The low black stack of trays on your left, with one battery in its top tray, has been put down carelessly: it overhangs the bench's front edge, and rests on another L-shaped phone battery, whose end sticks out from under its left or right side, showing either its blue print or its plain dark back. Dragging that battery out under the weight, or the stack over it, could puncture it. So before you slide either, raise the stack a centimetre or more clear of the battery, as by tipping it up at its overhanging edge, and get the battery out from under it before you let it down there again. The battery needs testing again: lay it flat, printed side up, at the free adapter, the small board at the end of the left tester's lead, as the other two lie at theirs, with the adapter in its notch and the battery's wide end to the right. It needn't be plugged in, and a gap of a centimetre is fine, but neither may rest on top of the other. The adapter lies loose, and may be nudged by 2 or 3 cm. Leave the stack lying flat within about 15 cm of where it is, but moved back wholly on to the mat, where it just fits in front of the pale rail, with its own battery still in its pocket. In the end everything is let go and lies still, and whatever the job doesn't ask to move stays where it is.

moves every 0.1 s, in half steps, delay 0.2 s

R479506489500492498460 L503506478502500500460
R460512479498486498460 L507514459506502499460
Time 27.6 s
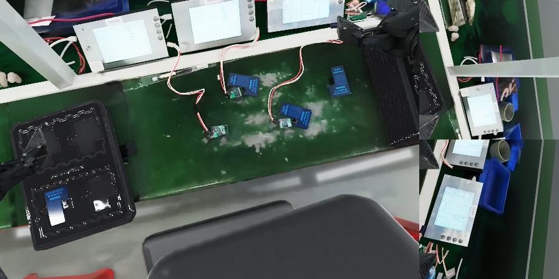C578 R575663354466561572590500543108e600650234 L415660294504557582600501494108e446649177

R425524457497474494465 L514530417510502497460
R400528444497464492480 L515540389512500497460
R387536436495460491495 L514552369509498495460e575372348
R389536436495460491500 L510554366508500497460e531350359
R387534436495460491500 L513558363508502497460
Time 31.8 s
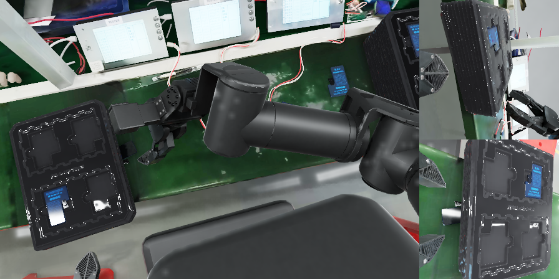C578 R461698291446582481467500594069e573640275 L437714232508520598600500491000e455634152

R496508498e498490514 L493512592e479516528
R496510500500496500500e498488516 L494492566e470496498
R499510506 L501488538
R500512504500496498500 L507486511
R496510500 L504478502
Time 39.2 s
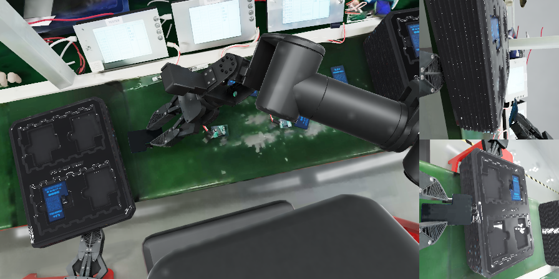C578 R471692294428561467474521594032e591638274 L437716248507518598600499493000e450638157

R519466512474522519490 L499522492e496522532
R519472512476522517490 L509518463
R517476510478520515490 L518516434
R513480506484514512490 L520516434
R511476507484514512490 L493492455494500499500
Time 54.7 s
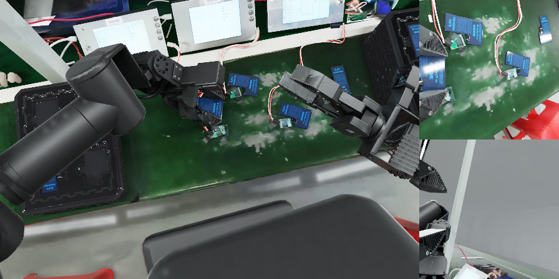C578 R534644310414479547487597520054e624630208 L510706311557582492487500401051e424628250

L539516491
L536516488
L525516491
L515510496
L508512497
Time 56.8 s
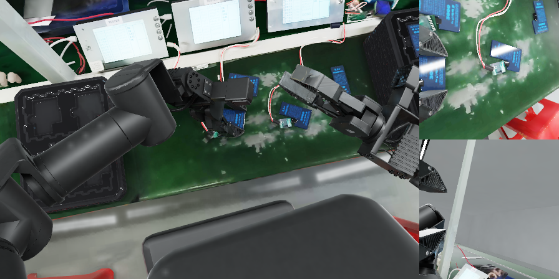C578 R534644310414479547487597520054e624630208 L522713307557582492487500401051e432633251

L500500500500500500507
L498474500500500500505
L494448501
L463426510
L434420514
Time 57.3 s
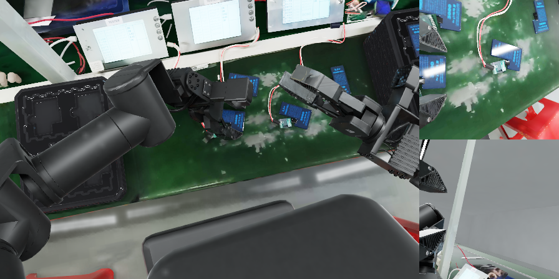C578 R534644310414479547487597520054e624630208 L522712306557582492487499401063e431633250

L415422518
L419420516
L452452512
L485480508
L504496497
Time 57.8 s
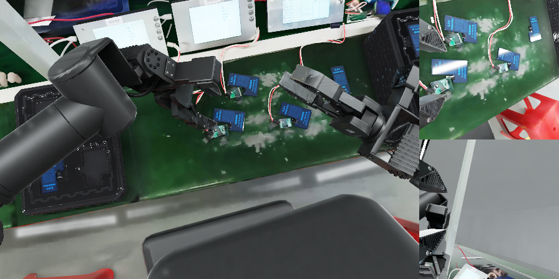C578 R534644310414479547487597520054e624630208 L505693309557582492487499401063e418624248

L502498496e503508494
hold
L504498498
L502498500
hold
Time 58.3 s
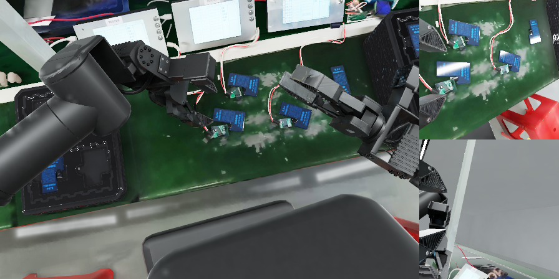C578 R534644310414479547487597520054e624630208 L504692309557582492487500401063e417624247

hold
hold
hold
hold
hold
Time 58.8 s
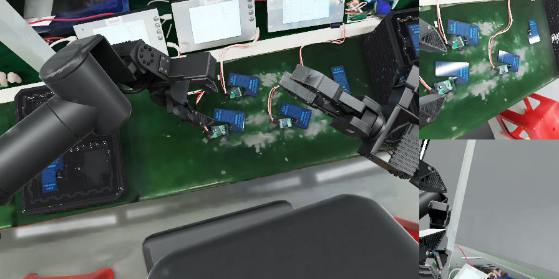C578 R534644310414479547487597520054e624630208 L505692309557582492487500401063e417624247

hold
hold
hold
hold
hold
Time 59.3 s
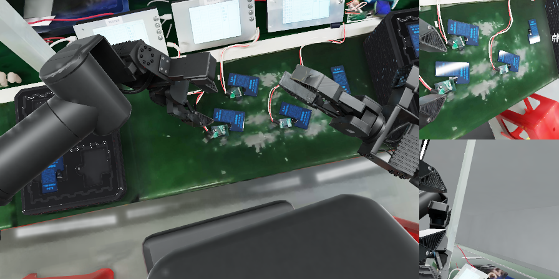C578 R534644310414479547487597520054e624630208 L504692309557582492487499401063e417624247

hold
hold
hold
hold
hold
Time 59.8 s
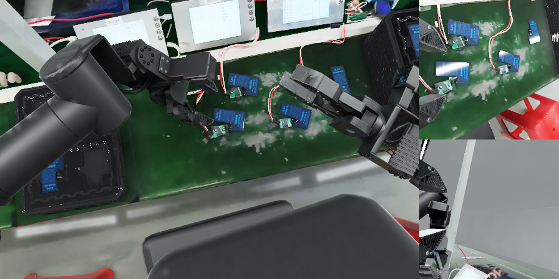C578 R534644310414479547487597520054e624630208 L504692309557582492487499401063e417624247

done
